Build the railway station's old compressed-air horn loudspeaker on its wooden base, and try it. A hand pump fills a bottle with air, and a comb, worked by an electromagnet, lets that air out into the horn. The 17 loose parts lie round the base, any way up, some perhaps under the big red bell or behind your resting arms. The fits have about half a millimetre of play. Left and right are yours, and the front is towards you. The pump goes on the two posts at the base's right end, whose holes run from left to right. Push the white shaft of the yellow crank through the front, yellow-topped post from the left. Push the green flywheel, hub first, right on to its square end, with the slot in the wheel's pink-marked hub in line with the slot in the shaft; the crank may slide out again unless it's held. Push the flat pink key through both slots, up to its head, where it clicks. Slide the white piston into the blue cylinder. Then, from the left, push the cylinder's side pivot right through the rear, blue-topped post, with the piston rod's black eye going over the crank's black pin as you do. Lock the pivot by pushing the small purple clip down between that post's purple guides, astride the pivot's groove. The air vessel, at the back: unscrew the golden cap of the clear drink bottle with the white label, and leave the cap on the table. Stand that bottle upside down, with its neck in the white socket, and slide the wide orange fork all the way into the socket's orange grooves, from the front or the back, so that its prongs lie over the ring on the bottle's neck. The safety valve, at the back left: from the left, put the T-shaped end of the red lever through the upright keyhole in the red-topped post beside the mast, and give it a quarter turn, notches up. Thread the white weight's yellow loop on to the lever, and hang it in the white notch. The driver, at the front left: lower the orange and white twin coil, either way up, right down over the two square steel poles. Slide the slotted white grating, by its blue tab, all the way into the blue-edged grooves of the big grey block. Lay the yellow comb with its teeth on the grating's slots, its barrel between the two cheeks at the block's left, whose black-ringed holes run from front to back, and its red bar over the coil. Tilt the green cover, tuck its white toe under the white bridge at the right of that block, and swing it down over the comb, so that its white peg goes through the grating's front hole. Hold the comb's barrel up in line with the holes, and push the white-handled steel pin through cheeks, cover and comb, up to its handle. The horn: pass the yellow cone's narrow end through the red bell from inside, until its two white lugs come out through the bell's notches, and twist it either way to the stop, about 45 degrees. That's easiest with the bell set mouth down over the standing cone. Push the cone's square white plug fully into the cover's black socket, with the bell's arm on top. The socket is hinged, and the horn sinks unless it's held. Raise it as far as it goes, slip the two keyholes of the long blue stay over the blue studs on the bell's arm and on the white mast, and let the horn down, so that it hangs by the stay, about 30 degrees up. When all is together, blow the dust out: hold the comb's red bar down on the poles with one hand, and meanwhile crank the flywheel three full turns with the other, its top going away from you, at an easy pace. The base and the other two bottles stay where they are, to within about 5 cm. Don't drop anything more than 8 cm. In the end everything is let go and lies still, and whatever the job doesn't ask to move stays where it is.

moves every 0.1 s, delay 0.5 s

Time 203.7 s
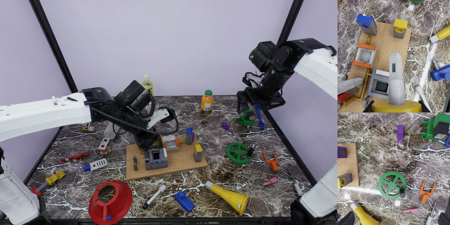C541 R574604370496596527599500514096 L491622348551584520538499408050

L530507521518506490490
L526509519516506492490
L524506518515505492490
L522498518514504492490
L521495517513503492490
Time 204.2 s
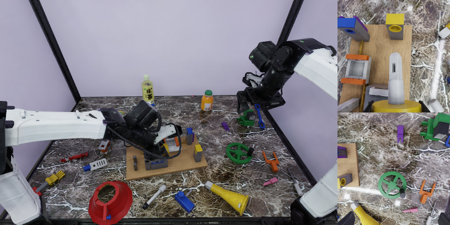C541 R574604370496596527599500514096 L497636350556580523526509404050

L519498516511502494490
L518500515511502494490
L518500514511502494490
L517500514511502494490
L517496514510502494490
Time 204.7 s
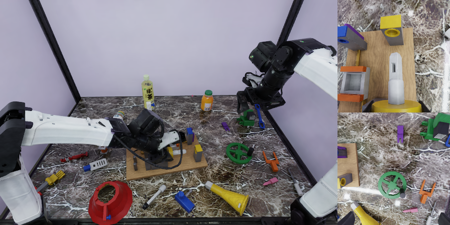C541 R574604370496596527599500514096 L501643352559576525520516403050

L516493514510501494490
L515491514509501494490
L514491513508500494490
L513492513508500495490
L513492512508500495490
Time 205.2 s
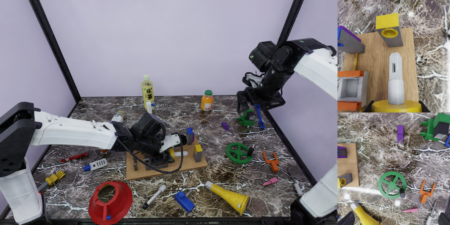C541 R574604370496596527599500514096 L503646352561575526517519403050

L512492511507500495490
L510491510506500495490
L508491507504499496490
L506491505503499497490
L503493503
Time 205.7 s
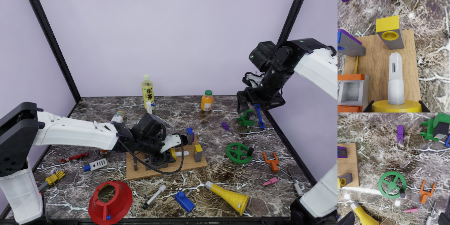C541 R574604370496596527599500514096 L504647353562574527516521404050

L502495502
L502496501
L501496501
L501496501
L501497500
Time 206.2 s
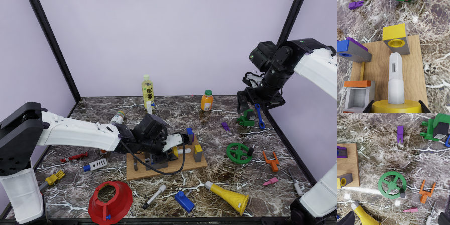C541 R574604370496596527599500514096 L506646355564571531517526405050

hold
hold
hold
hold
L500503499
L501505500
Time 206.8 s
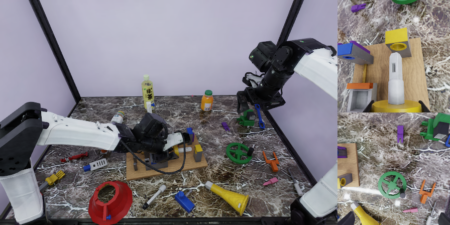C541 R574604370496596527599500514096 L507645356564570531518526405050

L502508500500500499490
L502511500
L503513500
L502514499
L501515498499500499490
L501516498
L500515497
L498515497
L497514496
L496512496
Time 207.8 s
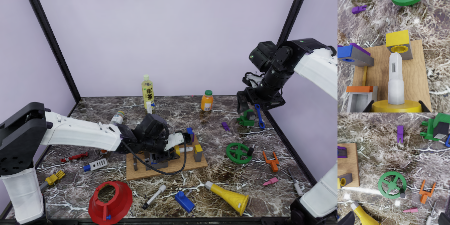C541 R574604370496596527599500514096 L508645357565569532518527405050

L496512496
L496513495
L496512496
L498508497
L500502498
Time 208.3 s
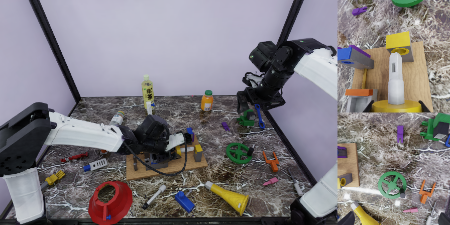C541 R574604370496596527599500514096 L509646357566567533518527406050

L502499499
L502498499
L501498499
hold
hold
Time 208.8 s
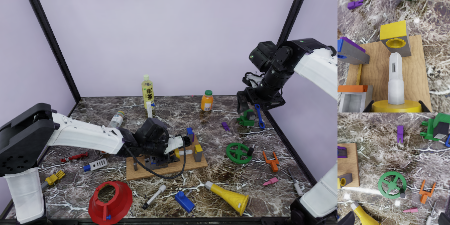C541 R574604370496596527599500514096 L508650356565569532518526405050

hold
L503499500
L505498501
L507498502501500499490
L509498502
L509497503
L508494505
L507491506
L507490507502500498490
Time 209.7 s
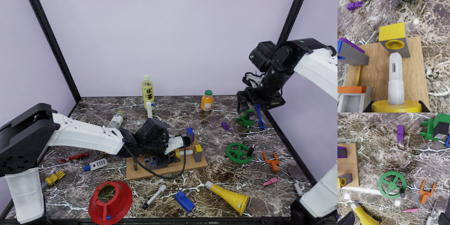C541 R574604370496596527599500514096 L508650356566569531518526405050

L506490506
L506491506
L504494505
L501498503
L500500502
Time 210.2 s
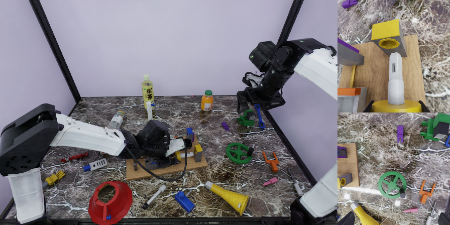C541 R574604370496596527599500514096 L509652355565570530517525405050

hold
hold
hold
hold
hold
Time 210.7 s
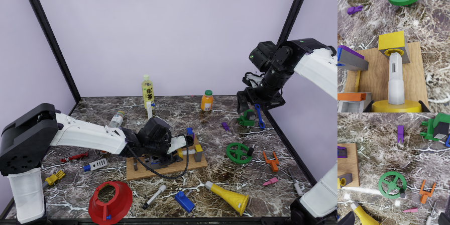C541 R574604370496596527599500514096 L511649356567568531518526405050

L498502502
L498502505500499500490
L498502504
L498502504
L499500504
L499500504
L499500504
L498500503
L499499503
L499499503
L499499502
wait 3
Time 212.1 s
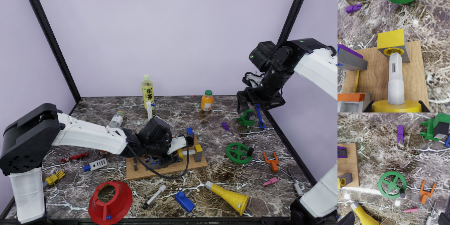C541 R574604370496596527599500514096 L511650356566568531518526405050

hold
hold
L500500497
L500499494
L502500495500501500490
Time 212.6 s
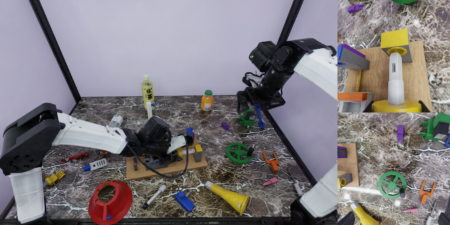C541 R574604370496596527599500514096 L511650357566568532519526405050

L504500495
L505500496
L506500496
L507500497
L509500498
L508499498
L506499498
L505499497
L505499497
L505499497
L505499497
L504499498
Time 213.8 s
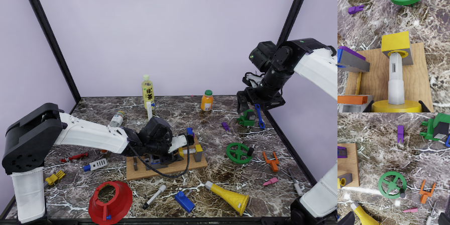C541 R574604370496596527599500514096 L512650358567567532518526405050

L502500498
hold
hold
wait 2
L501501500
L503501500
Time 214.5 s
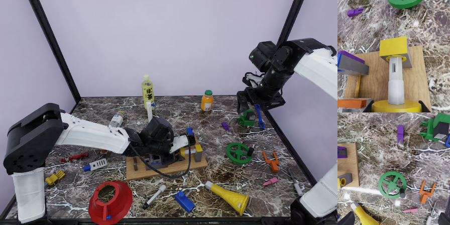C541 R574604370496596527599500514096 L513649357567567531518526405050

L507500501
L511500502
L509500502
L508500502499500501490
L507500501
L508500501498499501490
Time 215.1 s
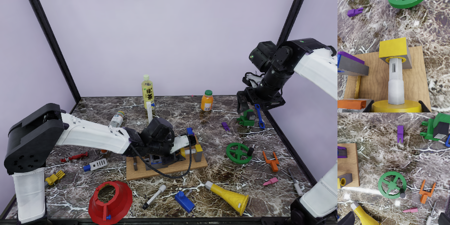C541 R574604370496596527599500514096 L514649357567567532518527405050

L506500501
L505501500
L505500501
L505500501
L505501501
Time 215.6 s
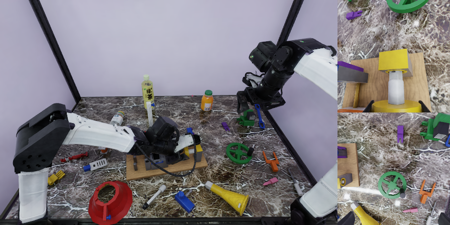C541 R574604370496596527599500514096 L518649358567568531518526405050

L502501501
hold
hold
hold
L502500500
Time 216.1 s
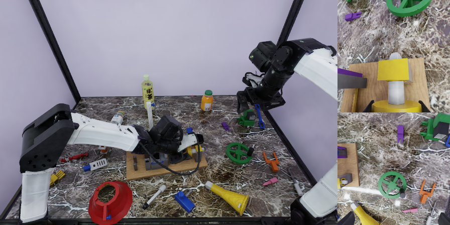C541 R574604370496596527599500514096 L520649358566568531518525405050

L504500501
L507500501
L509500501
L509500501
L509500501
L508500501
L505500501
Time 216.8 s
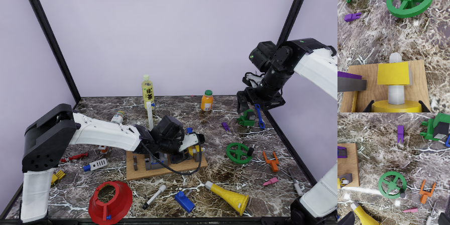C541 R574604370496596527599500514096 L521649359566568531518525405050

L503500501
L502500500
hold
hold
hold
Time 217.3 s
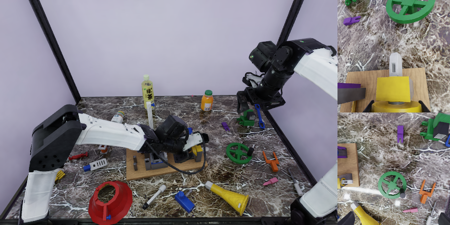C541 R574604370496596527599500514096 L525649359566568531518525405050

hold
hold
hold
hold
hold
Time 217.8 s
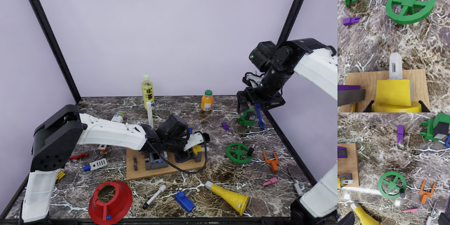C541 R574604370496596527599500514096 L525649359566569531519525405050

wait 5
L503500501
L504499501
L504499501
L504499501
L504500501
L504500501
L504500501
L504500501
L504499501
L504500501
L504500501
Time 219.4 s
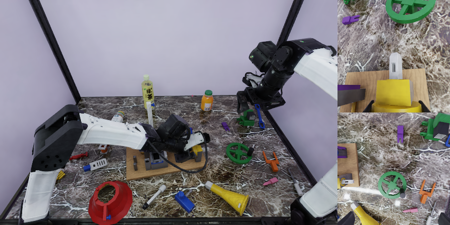C541 R574604370496596527599500514096 L525649359565570531518525405050

L504500501
L504499501
L504500501
L504500501
R499503500500503500460 L504500501
R497507499500506500460 L504499501
R495515499500513500460 L504500501
R493523499500519500464 L504500501
R493526500501526500470 L504499501
R493526502502530500486 L504500501
R493525504503532500500 L504500501
R493527504503534500500 L504499501
R493530505502534500500 L504499501
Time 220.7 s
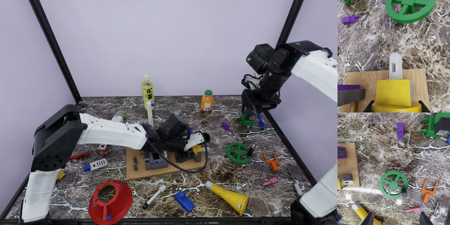C541 R572608369498597524600500508037 L525649359565570531518525405050

R493534504501535499500 L504500501
R493536504501535499500 L504499501
R493535503501535499500 L504500501
R494534502501534499500 L504500501
R494534502501534498500 L504499501
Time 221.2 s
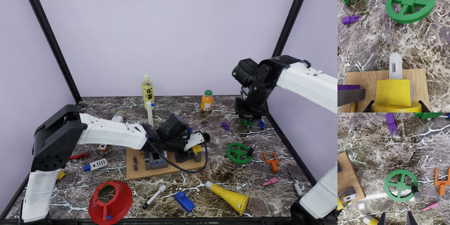C541 R568617368505597524598500479023 L525649359565570531518525405050

R495535501501533498500 L504499501
R496533501501530497500 L504500501
R499527500501524497500 L504500501
R503522501501518497500 L504500501
R505519501501513497500 L504499501
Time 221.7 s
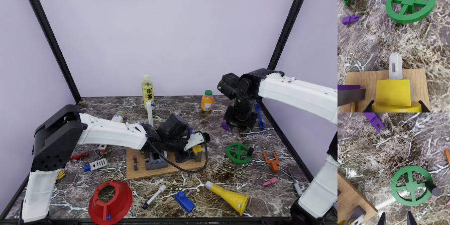C541 R564629368513597519584500446023 L525649359565570531518525405050

R506518500500509497500 L504499501
R507518500500507497500 L504500501
R507517500499506496500 L504500501
R507517500499504496500 L504500501
R507516501499503496500 L504500501
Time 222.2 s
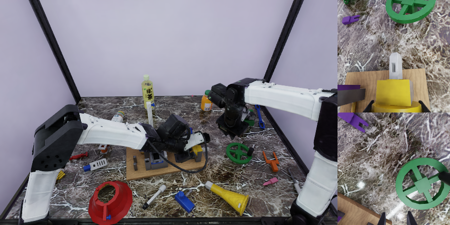C541 R561638369517597515565501424023 L525649359565570531518525405050

R508516500499502496500 L504499501
R508512499499502496500 L504499501
R508510499499502496500 L504500501
R508508499499502496500 L504500501
R509508499499502496500 L504499501
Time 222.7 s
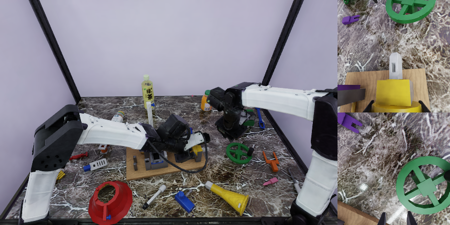C541 R561642369518597515561501421023 L525649359565570531518525405050

R509508498498502496500 L504499501
R509507498498502496500 L504500501
R508506498498502496500 L504499501
R507504498499502497500 L504500501
R506501498 L504500501
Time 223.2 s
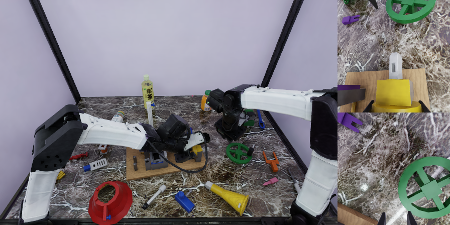C541 R560644369517597516561502421023 L525649359565570531518525405050

R504500498 L504500501
R502499499 L504499501
L504499501
R500499499 L504499501
L504500501
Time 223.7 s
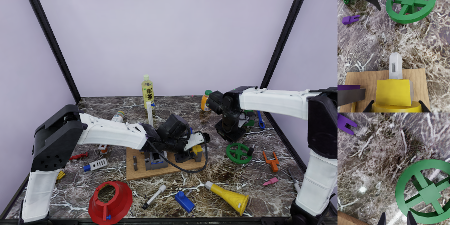C541 R562646369520597514560500420023 L525649359565570531518525405050

L504500501
L504500501
L504499501
L504499501
L504499501
L504500501
R500502500 L504499501
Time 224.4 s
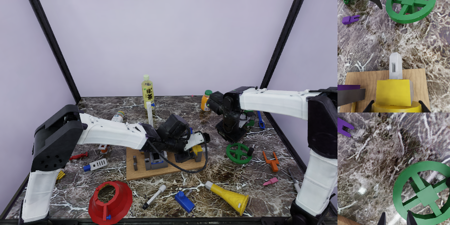C541 R563646369521597514559499419023 L525649359565570531518525405050

R500506501 L504499501
R502512501 L504500501
R502516503 L504499501
R501517505 L504499501
R499513507502499502500 L504499501
R498513507502498502500 L504499501
R498513507502498502500 L504500501
R498514506 L504499501
R498514506 L504499501
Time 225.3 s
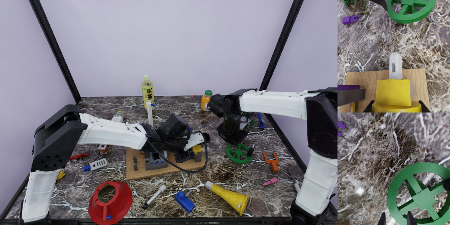C541 R564649368522597512558497419023 L525649359565570531518525405050

R497512506 L504500501
R497511506 L504499501
R498511505 L504499501
R498509504 L504499501
R498508503 L504499501
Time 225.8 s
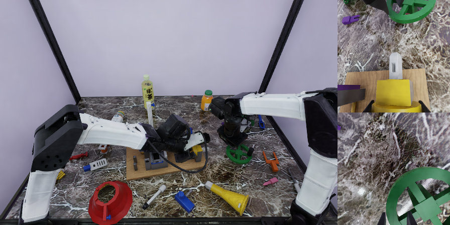C541 R565652368522597513558498419023 L525649359565570531518525405050

R497506503 L504500501
R497506503 L504499501
R497506503 L504499501
R497506503 L504499501
R497505502 L504500501
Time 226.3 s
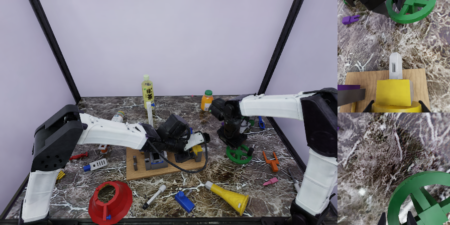C541 R566654369521597514558499419023 L525649359565570531518525405050

R498503501 L504499501
L504500501
L504499501
L504499501
L504499501
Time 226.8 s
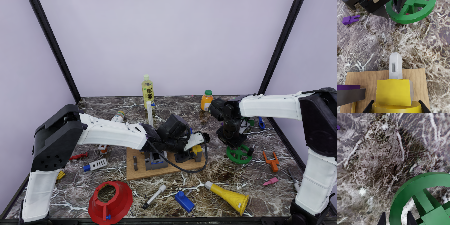C541 R565655370521597515559499419023 L525649359565570531518525405050

L504499501
R500500499499500500483 L504500501
R500500499499500500483 L504499501
R500500499499500500490 L504499501
R500500499499500500492 L504499501
R500500499499500500492 L504499501
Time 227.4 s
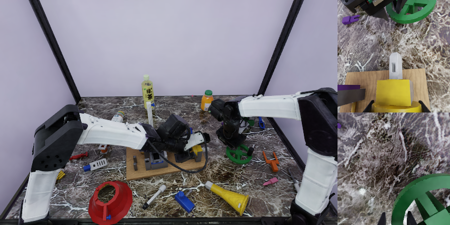C541 R565655370520597515560500420023 L525649359565570531518525405050

R500500499499500500492 L504500501
L504499501
L504499501
L504499501
L504499501
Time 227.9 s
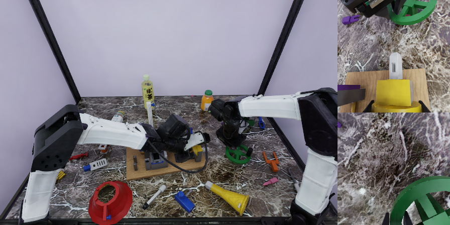C541 R565655370520597515560500420015 L525649359565570531518525405050

L504499501
L504499501
L504499501
L504499501
L504499501
L504499501
L504499501
L504499501
L504499501
L504499501
L504499501
R500496500 L504499501
R500492500 L504499501
R500481501 L504499501
R499470504502500502490 L504499501
R497466507503499508490 L504499501
R496467506504499514490 L504499501
R495473505504498520490 L504499501
R491475506505497525490 L504499501
R488481505505495529490 L504499501
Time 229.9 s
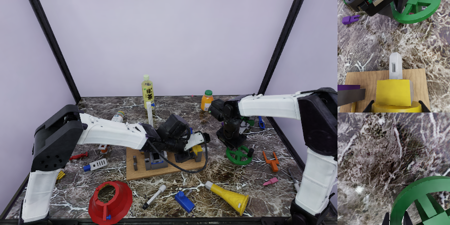C541 R565654369520597511560496420015 L525649359565570531518525405050

R486487506505494531490 L504499501
R483488508506494532490 L504499501
R481486510507494533490 L504500501
R479483512509494533490 L504499501
R478482512509494534490 L504499501
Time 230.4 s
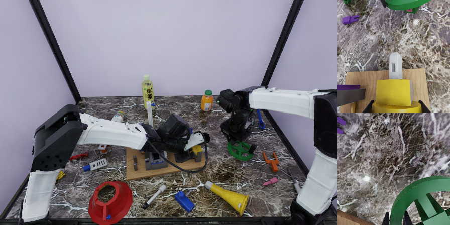C541 R565648369504600508559505419015 L525649359565570531518525405050

R478480512510494534490 L504500501
R478480512510494535490 L504499501
R479479511510494535490 L504499501
R479478511510494535490 L504499501
R479479511510494535490 L504500501
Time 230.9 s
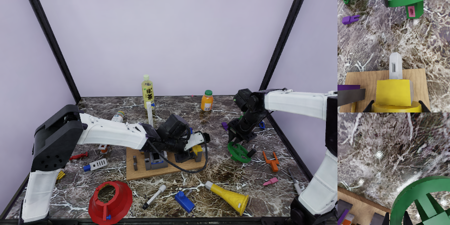C541 R564648368471596504555520419015 L525649359565570531518525405050

R480481510509493535490 L504499501
R480484508507493535490 L504499501
R482484507507494535490 L504499501
R482482506507494536490 L504499501
R483480506508495536490 L504499501
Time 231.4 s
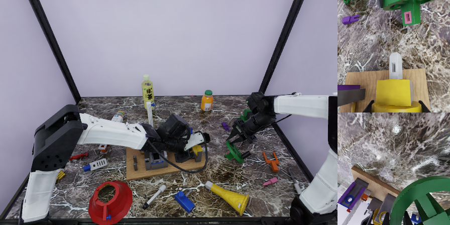C541 R561646369440580504546539420015 L525649359565570531518525405050

R484479507508495536490 L504499501
R486479505508496535490 L504499501
R488478504508496530490 L504499501
R491478503508497525490 L504499501
R493479503508498519490 L504499501
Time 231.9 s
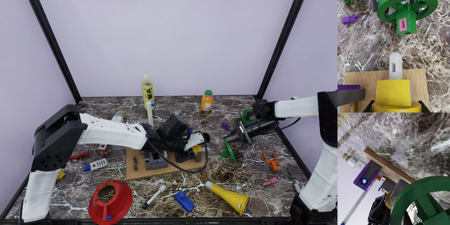C541 R557646371416554501532552420015 L525649359565570531518525405050

R495480504508499514490 L504499501
R497482504508499511490 L504499501
R498485503507499509490 L504499501
R498486503506500508490 L504499501
R498486503505500507490 L504499501
